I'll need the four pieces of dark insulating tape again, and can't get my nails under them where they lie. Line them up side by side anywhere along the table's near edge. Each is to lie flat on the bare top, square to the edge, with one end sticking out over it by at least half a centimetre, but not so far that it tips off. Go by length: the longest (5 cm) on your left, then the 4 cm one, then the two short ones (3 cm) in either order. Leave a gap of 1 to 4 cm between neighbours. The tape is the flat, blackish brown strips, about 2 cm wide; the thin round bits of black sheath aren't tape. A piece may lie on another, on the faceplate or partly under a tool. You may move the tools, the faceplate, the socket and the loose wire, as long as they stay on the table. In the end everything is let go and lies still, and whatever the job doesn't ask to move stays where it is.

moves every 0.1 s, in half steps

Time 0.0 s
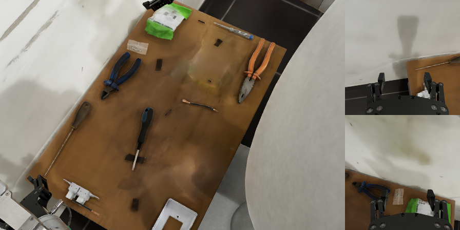C566 R487666405420557518520498598070e604624348 L427669283437559550561499579070e532627202

R508508501497502490500
R517514503494502477500
R528520505490504458500
R537526508486506446500
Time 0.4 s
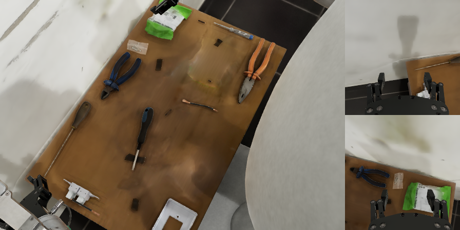C566 R493671404436575515523500597069e602623354 L427669283437559550561499579070e532627202

R540526511485506437460
R553536516484504436460
R520512515492502461471
R546528524501486453490e480358662
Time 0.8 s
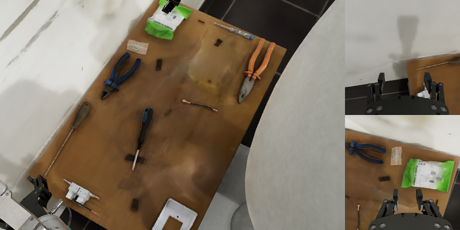C566 R498676405460591508525503597031e597615371 L427669283437559550561499579070e532627202

R569546517499470440500e446344651
R592552540508448445500e453344624
R590546551513430464500e469372584
R588544548513420476500e485406552
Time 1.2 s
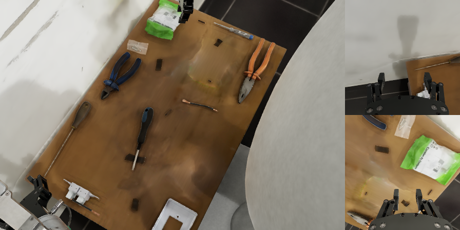C566 R507685404484599500493499600030e590592392 L427669283437559550561499579070e532627202

R577540536509422481500
R558538520507428485500
R549538514505428489500
R550536511505432489500
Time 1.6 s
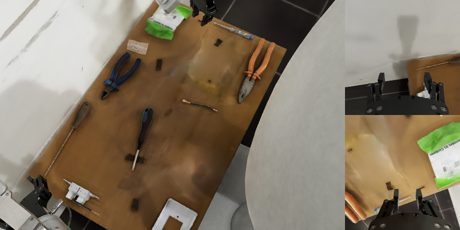C566 R521694409495600499435498576030e588584396 L427669283437559550561499579070e532627202

R551534513505438489500
R537526508503454493500
R527520508502468496500
R513510505500484497500
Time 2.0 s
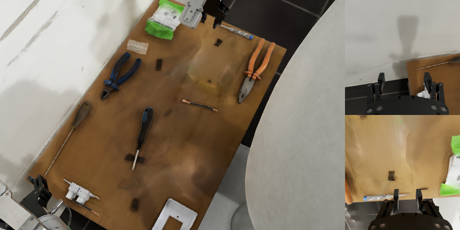C566 R528699410500600500415500553030e588583396 L427669283437559550561499579070e532627202

R505502504
hold
hold
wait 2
R509514496
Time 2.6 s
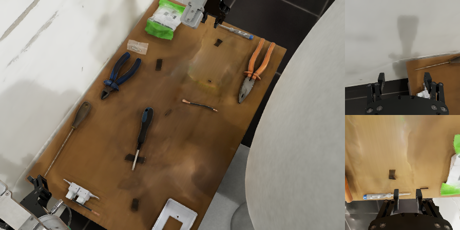C566 R528699410500600500415500552030e588583396 L427669283437559550561499579070e532627202

R519528489500502500500
R535552480500506500500
R543566474502506499500
R537560479
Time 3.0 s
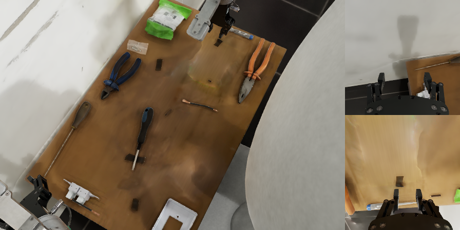C566 R532707408499600501416498555030e589586395 L427669283437559550561499579070e532627202

R521546485498504497500
R508524494
R505508497
hold
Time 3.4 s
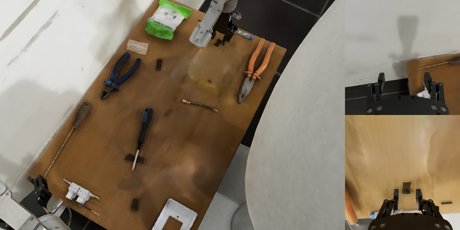C566 R535713406500600500417500556030e588589394 L427669283437559550561499579070e532627202

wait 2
R502512499
R503524500501502502500
R502524499
R503516498
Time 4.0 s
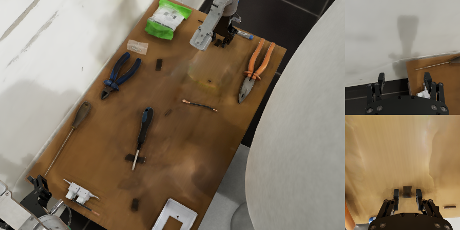C566 R535716406500600501418499557030e587591393 L427669283437559550561499579070e532627202

R500510500
R500508500
R499504498
hold
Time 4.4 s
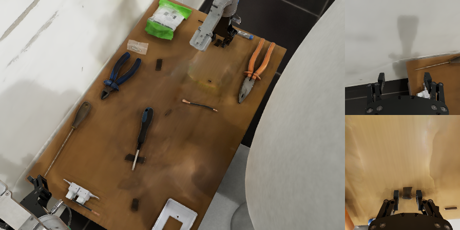C566 R535717406500600501418499557030e586591393 L427669283437559550561499579070e532627202

R499504498
R499504498
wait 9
R499504498500500500488
R499504498500500500488
R499504498500500500491
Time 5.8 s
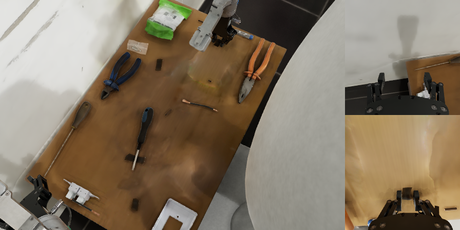C566 R535717406500600501418499557020e586592393 L427669283437559550561499579070e532627202

R502500499
R502500499500500500488
R502500499500500500488
R502500499500500500490
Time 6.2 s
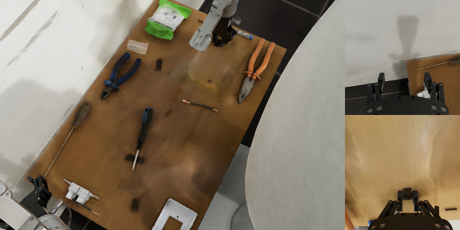C566 R535718406500600501418499557017e586592393 L427669283437559550561499579070e532627202

R502500499500500500490
R502500499500500500490
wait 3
R500480500500500500507
R500460500
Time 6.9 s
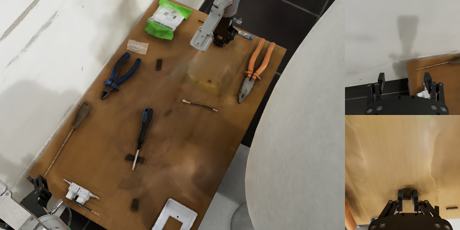C566 R536716406500600500418500557017e587591393 L427669283437559550561499579070e532627202

R498442472500510500500
R496434439500520500500
R494458399498538501500
R498486379500554503500
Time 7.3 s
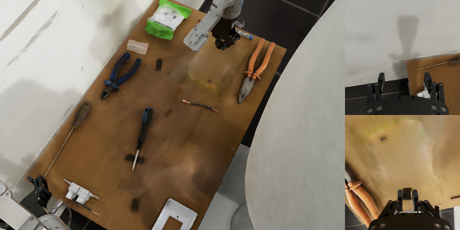C566 R535706392500600502433499574017e594587394 L427669283437559550561499579070e532627202

R505500362498558501500
R505502359497558500500
R504502357496558501500
R506504356496558501500
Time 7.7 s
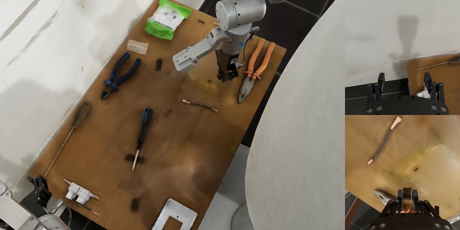C566 R535705367500600503471497596017e599599385 L427669283437559550561499579070e532627202

R509504354494560499500
R510504351493562500500
R508504349496566501500e551594336
R511504343494568499500e541576329
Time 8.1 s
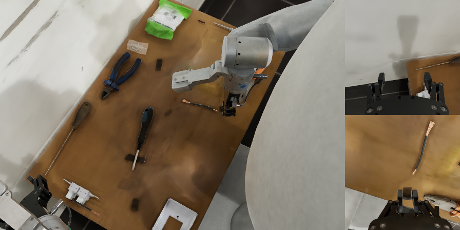C566 R536706342500600503512497599017e608617361 L427669283437559550561499579070e532627202

R510516348494568499500e527554344
R510526358493562500500
R507530409497544500500
R506528432496528498500
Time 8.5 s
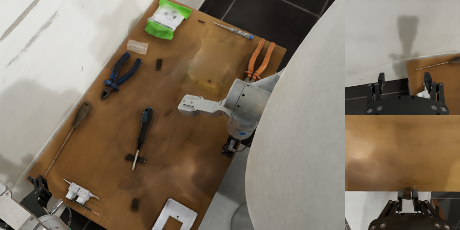C566 R537710319500600500548500588017e611624338 L427669283437559550561499579070e532627202

R502516472499514498500
R501506487
hold
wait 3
R508508497
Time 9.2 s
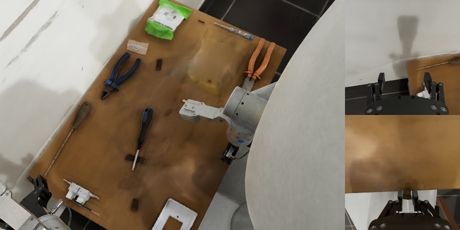C566 R537712316500600500552500586017e611624335 L427669283437559550561499579070e532627202

R517514493
R517518493
R510518497
R503516500e501500484
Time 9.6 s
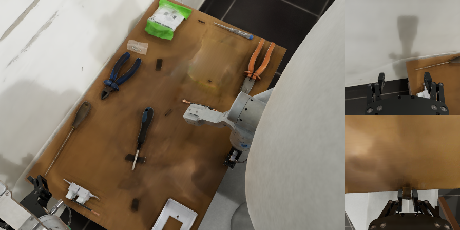C566 R539715315500600500552500586017e612624335 L427669283437559550561499579070e532627202

R500516503e502502482
R500512497
R503508500
hold
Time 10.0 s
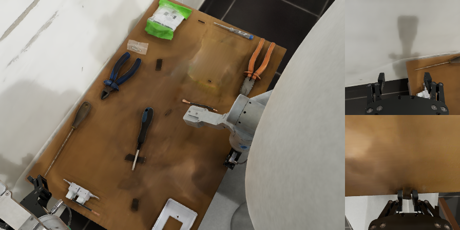C566 R539717315501600500552500586017e611624333 L427669283437559550561499579070e532627202

hold
hold
hold
R498500501501498502514
R498498501500498500506
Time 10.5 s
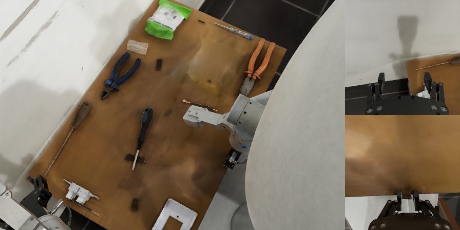C566 R539717315500600500551500586020e612624333 L427669283437559550561499579070e532627202

R500496500
R500496500
R497476500e511496477
R499456498e518494470
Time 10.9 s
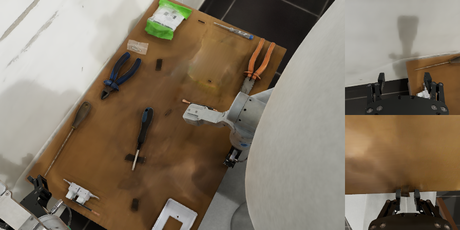C566 R539714316501600500551499586023e612624332 L427669283437559550561499579070e532627202

R477444502498482501500
R458442513498460501500
R426462528501442504513
R414486531502430503513
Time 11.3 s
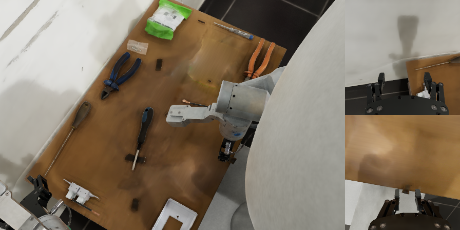C566 R531706317501600498521501598030e604625337 L427669283437559550561499579070e532627202

R412496538504424502509
R408496550505422504500e333454700
R408496560508422504500e317418674
R403496564508422504500
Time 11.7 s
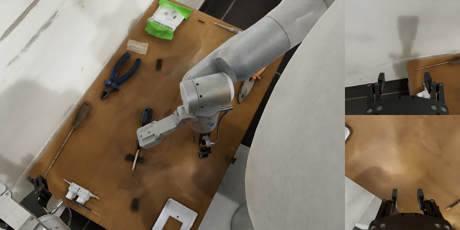C566 R518706320501600496474504597035e578619366 L427669283437559550561499579070e532627202

R402494562508422504500
R406494554507420503500e325372548
R401494553507414503500e326360521
R393490566510410503500e344366491
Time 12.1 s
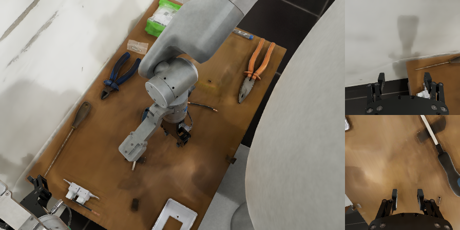C566 R500707327501600497425503566035e546598376 L427669283437559550561499579070e532627202

R399492565510416503500e378394469
R407494556508424504500
R436498538507446503500
R459500525506464501500
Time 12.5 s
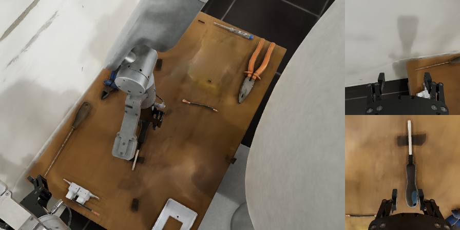C566 R485706335500600500404500528035e529584370 L427669283437559550561499579070e532627202

R481502511502484499500
R493500507
hold
hold
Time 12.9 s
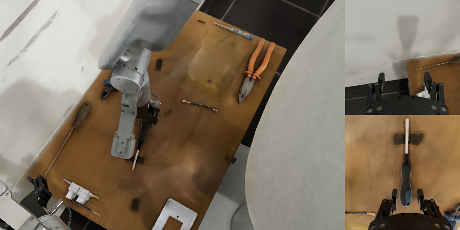C566 R482706337500600500402500521035e528583368 L427669283437559550561499579070e532627202

hold
R503518500
R503534500
R506544498
R504544499
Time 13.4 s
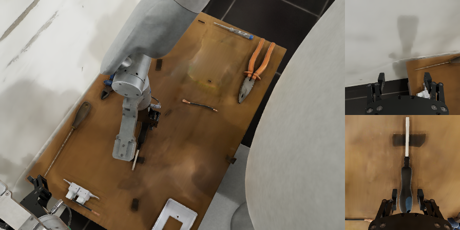C566 R482712337500600500402500521035e528587365 L427669283437559550561499579070e532627202

R503536498e512536486
R504526499e514532492
R505514497500500500474
R503506500500500500474
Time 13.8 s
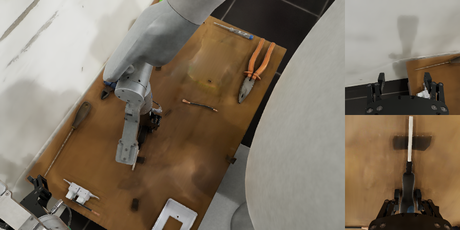C566 R483716337500600501402500521028e529592363 L427669283437559550561499579070e532627202

R500502500500500500482
R500502500500500500490
R500502500500500500490
R502502499500500500490
R500488500
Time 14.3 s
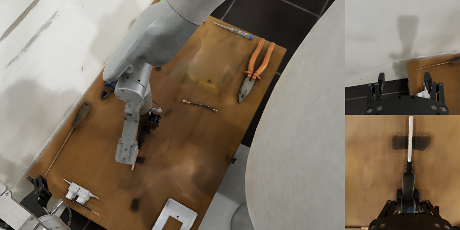C566 R483716337500600501402500521021e529591364 L427669283437559550561499579070e532627202

R498474501
R481470521
R465472537
R454486552
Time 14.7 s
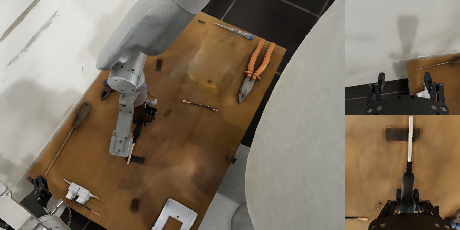C566 R479711341500600500402500520021e528589365 L427669283437559550561499579070e532627202

R452498556
R466516539
R484528519e506534474
R500526503e509532481
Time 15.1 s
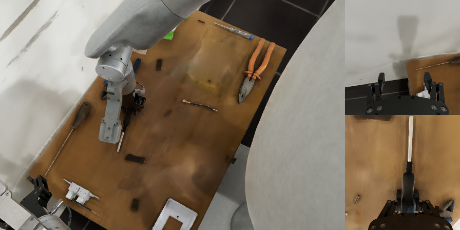C566 R473714348500600501402499520021e528592361 L427669283437559550561499579070e532627202

R503518498
R500508497
R499504498
hold
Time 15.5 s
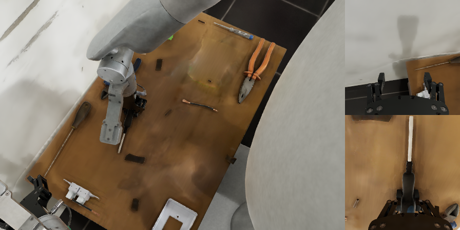C566 R473716348500600501402500521021e529594360 L427669283437559550561499579070e532627202

hold
hold
hold
R499500498500500500514
R500500500500500500511
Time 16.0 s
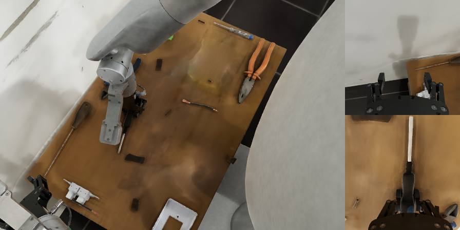C566 R473716348500600501402500521026e528594360 L427669283437559550561499579070e532627202

R500498500500500500508
R500496500
R500478500
R500462503
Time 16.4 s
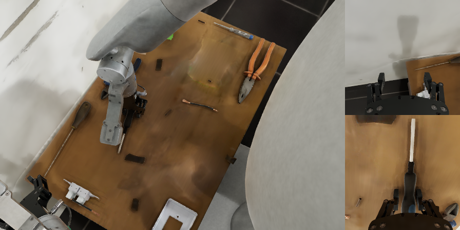C566 R474715347500600501402500520030e528593361 L427669283437559550561499579070e532627202

R506442525
R517432544498498501500
R532452583500496500500
R544480606501494502500e553478571
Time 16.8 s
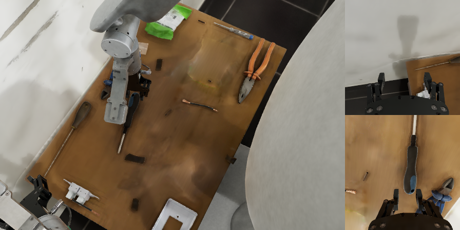C566 R477704355500600500402500518030e532584373 L427669283437559550561499579070e532627202

R555498615502494499500e560490563
R556502610499496498500
R549512600500496500500
R548520598503496500500
